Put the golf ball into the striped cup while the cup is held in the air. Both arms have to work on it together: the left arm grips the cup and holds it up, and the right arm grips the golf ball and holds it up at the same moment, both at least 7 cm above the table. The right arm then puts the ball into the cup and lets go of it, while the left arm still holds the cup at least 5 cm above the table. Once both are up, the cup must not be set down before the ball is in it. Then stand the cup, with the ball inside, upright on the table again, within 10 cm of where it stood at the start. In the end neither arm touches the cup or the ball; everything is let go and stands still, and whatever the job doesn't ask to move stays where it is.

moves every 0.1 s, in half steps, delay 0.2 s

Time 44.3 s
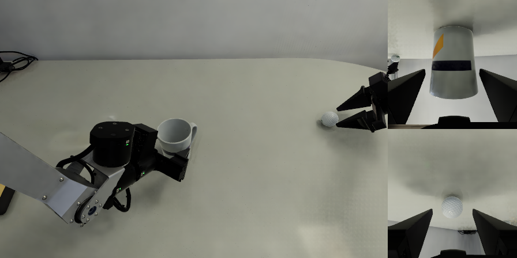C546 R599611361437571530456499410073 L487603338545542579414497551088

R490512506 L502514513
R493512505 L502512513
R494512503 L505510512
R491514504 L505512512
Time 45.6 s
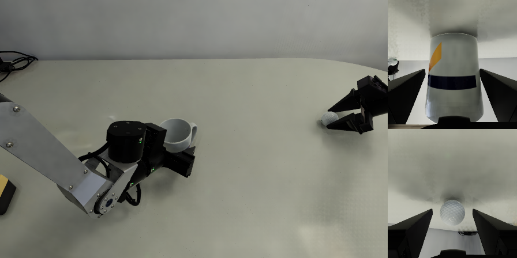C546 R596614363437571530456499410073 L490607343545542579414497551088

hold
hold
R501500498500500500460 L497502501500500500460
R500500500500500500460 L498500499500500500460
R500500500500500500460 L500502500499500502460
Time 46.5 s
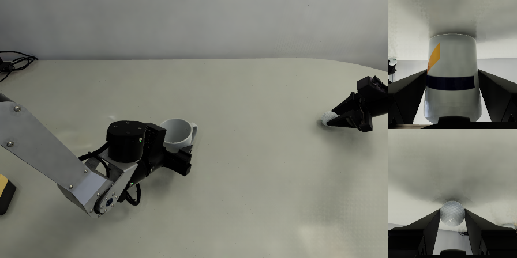C546 R596614363437571530456499410042 L490607343545542579414497551075

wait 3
R497478498 L503480499
R491456495 L503460499499502502490
R476424481501496503490 L520428498495514509490
R460394477503492502490 L537396501497526512490
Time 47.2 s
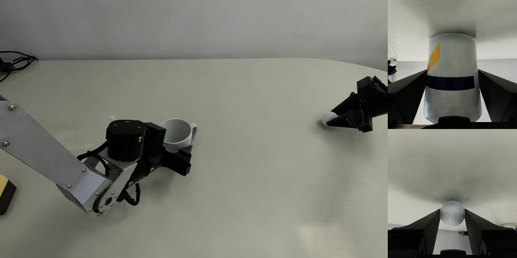C546 R595613362436571529456497410042 L489607341545546577414497551075

R433378463505486503490 L553380508499538513490
R417376451507482504490 L561390510497544517490
R404382442506480506490 L562414509495544520490
R401388440506480506490 L563428507495544520490
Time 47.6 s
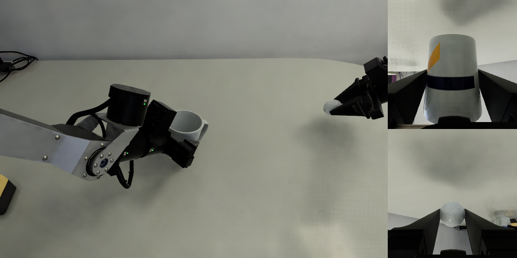C546 R585594355433570525462497408042 L498596338554561558432492573075

R396398437505478507490 L564442505492544521490
R391404434505478507490 L568454503490546522490
R386414433505476507490 L571462502490546522490
R381418430507476509490 L571466502490546522490
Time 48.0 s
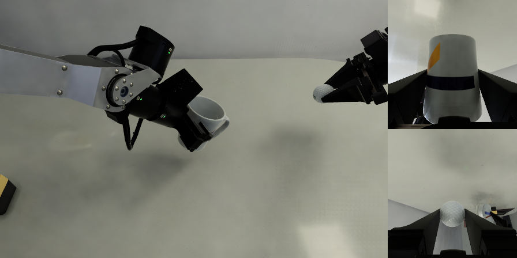C546 R567576344427566517475497403042 L508589336556576532460491591075

R387436436504478509490 L564472501491542520490
R393450442505478507490 L561478503493538517490
R413474458503482506490 L549484503495530513490
R428490472503484506490 L539486504497522510490
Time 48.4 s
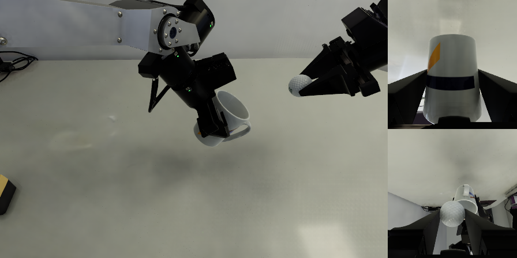C546 R546565333422562507489497401042 L519587334549587508490496599075

R455500485502490504490 L527488505500514504490
R472504493503494502490 L521488503502510501490
R486500496 L513488501
R492496498 L511488502
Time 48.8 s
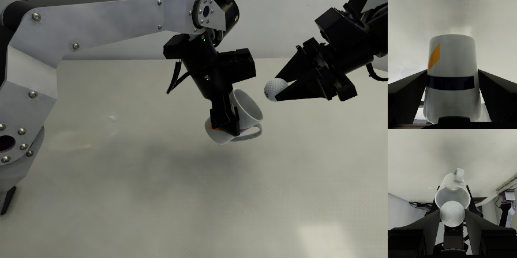C546 R537565330420560502496498400042 L523586334544590500501499600075

R497494498 L506488501
R497494498 L505488499
R497494498 L505488499
R496494500 L505490499
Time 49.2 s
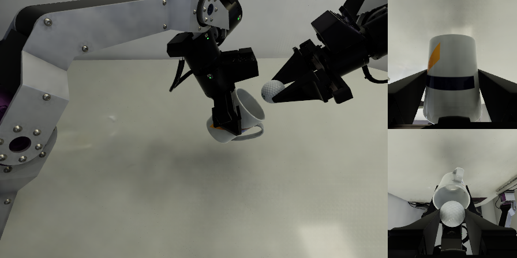C546 R536565329420560502496499400042 L524586334544590500502499600075

R497494501 L505490499
R498496499 L504492500
L502494501
hold
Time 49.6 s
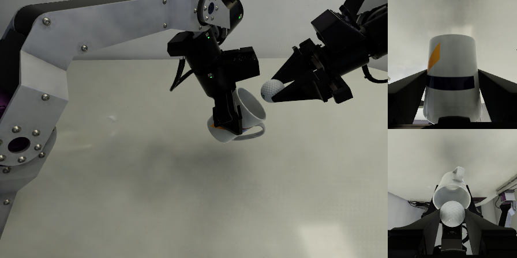C546 R536565329420560502497499400042 L524585334544590500503499600075

hold
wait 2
R483514502497498501490
R471526502
R472528500
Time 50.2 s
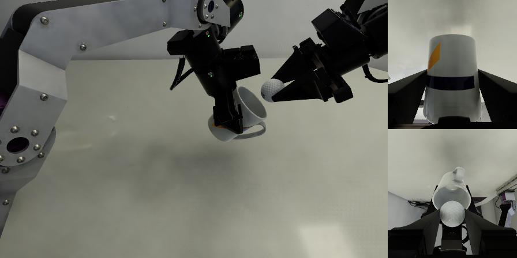C546 R535564329420559503497500400042 L525585334545589500503498600075

R476528497
R479524500
R482522499
R487518499
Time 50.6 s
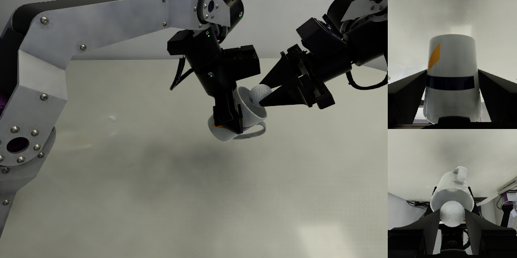C546 R530568329419559502497499400042 L525585334545589500503498600075

R493514500
R493514500
R492514502
R488518500
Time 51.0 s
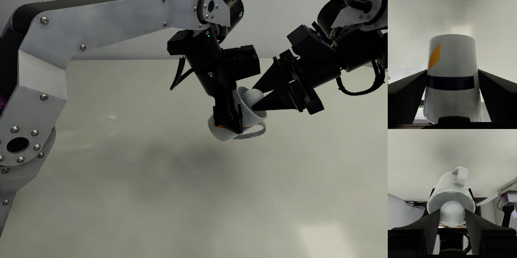C546 R527570329419558502498500400042 L525585334545589500503498600075

R489516498
R496514500
R500508500
R502506501
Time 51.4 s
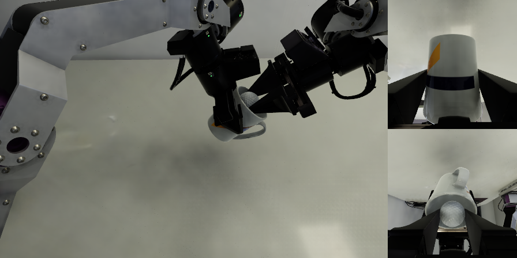C546 R525572329419558501498499400042 L525585334545589500503498600075

R502506501
R501506503
R501506503
R502504501
hold
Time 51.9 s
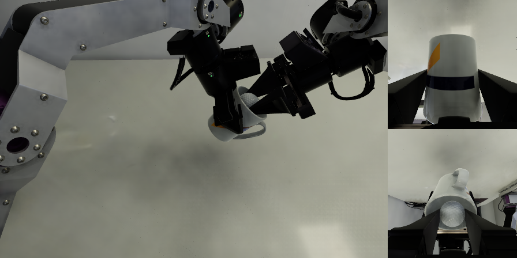C546 R525572329419559501498499400042 L525585334545589500503498600075

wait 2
R500500500500500500514
R500500500500500500507
R500500500500500500505
hold
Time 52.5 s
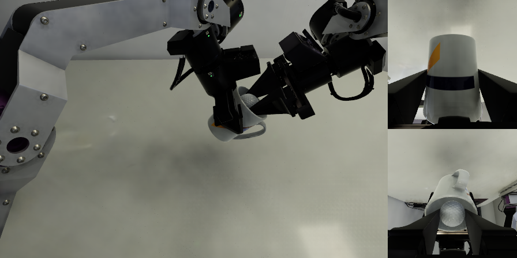C546 R525573329419559501498499400050 L525585334545589500503498600075

hold
hold
hold
hold
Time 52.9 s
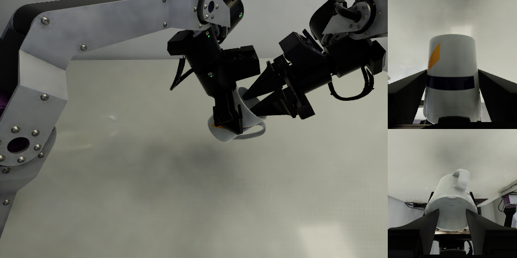C546 R525573329419559501498499400049 L524585333545590500503499600075

hold
R506496501
R512492500
R521482500
R530474501
R544464505500506500500
R554456504500508500500
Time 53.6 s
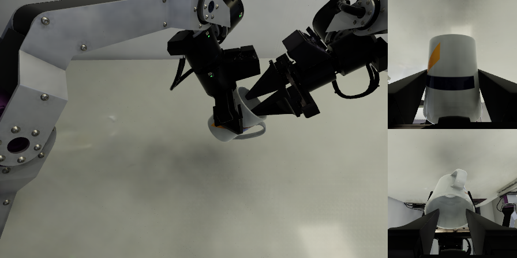C546 R528571329420560500498498400049 L525585334545590500503499600075

R562448504502514501500 L490500501500500493490
R567442504503520502500 L480498502499500486490
R561450503503522502500 L453500505497498473490
R553458501502524501500 L434504510498498464490
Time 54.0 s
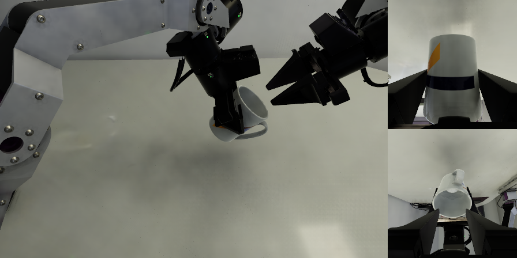C546 R539564329420560506490497401049 L525584333550587500504498600075

R535472500502518501500 L411512510498496457490
R522482499502512501500 L401516507496496451490
R512490500 L390538505494496450490
R507496500 L389558507493496452490
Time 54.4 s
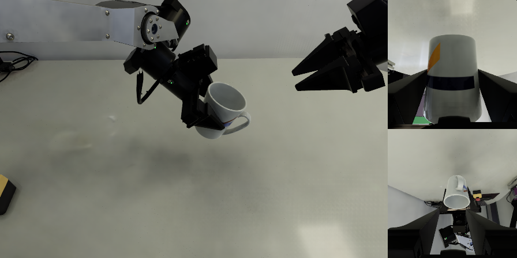C546 R545558329421559516478498402049 L512583336575566500504496600075

R504496500 L412588504491496467490
L439608501492496479490
R503496499 L472600493492500490490
R503496499 L487586490490500497490
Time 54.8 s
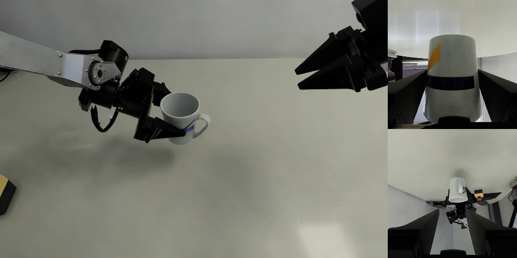C546 R546558329421559517478497403049 L496594339590544502500495600075

L497558494495500497490
L499544495
L498530492
L498522492
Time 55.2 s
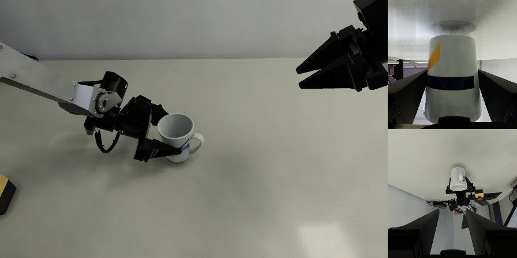C546 R546557329421559517477498403049 L495606338590543501501496600075

L499514495
L499508495
L499508495
L499508495
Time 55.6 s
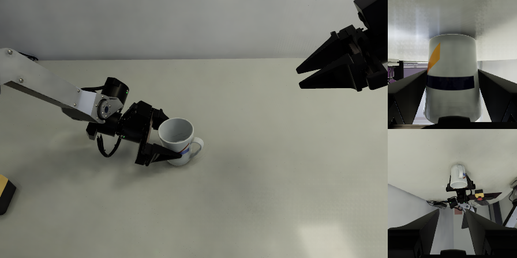C546 R546557329421559517477498403049 L495607338591542501501496600075

L499508495
L499508495
L498506496
L498506496
L498506496
L499504497
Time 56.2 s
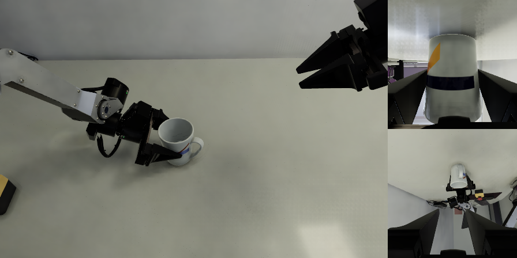C546 R546557329421559517477498403049 L495607338591542501501497600075

L498504499
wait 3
L498502499497500501515
L498502499497500501515
L500502500500500500512
hold
hold
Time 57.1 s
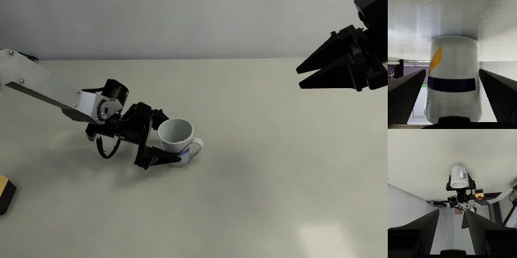C546 R546557329421559517477498403049 L494608337591542500501499600088

hold
hold
L495494501
L490492501
L484486500
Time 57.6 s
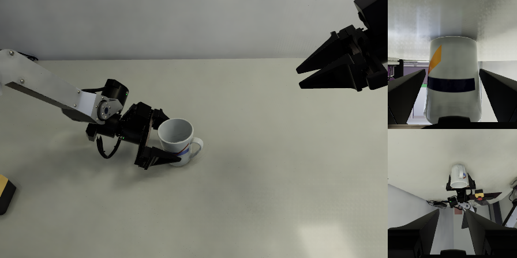C546 R546557329421559517477498403049 L494608337591542500501498600088

L480480502
L479472504
L479468504500500500500
L479460504
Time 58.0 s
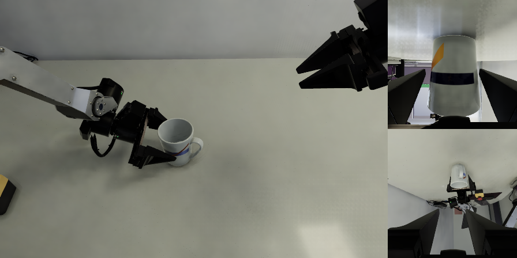C546 R546557329421559517477498403049 L491606337591542500501499600088

L477454503
L475440504
L474430505
L477420507
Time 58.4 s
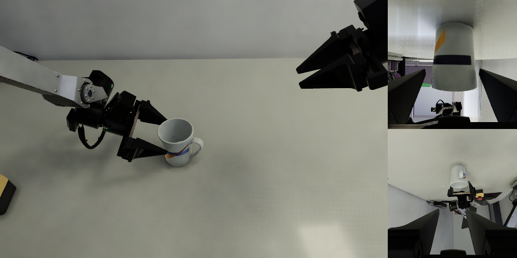C546 R546557329421559517477498403049 L486598337590543499501500600088

L480418507
L488446505
L495474504
L500494500
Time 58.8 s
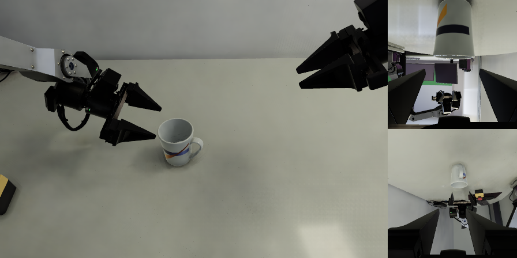C546 R546557329421559517477498403049 L482585338591542500501498600088

hold
hold
hold
hold
hold
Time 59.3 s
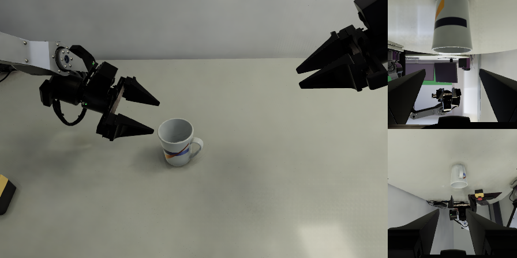C546 R546557329421559517477498403049 L482585338591542500501498600088

hold
hold
hold
hold
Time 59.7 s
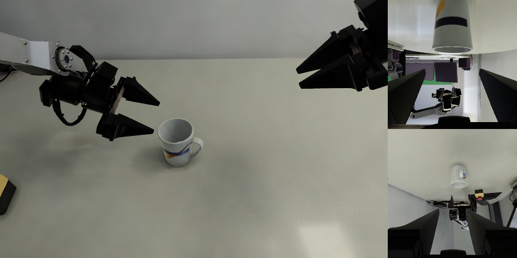C546 R546557329421559517477498403049 L482584338591542500501498600088

hold
hold
hold
hold
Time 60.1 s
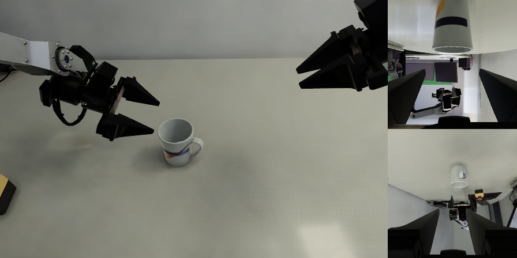C546 R546557329421559517477498403049 L482584338591542500501498600088

done
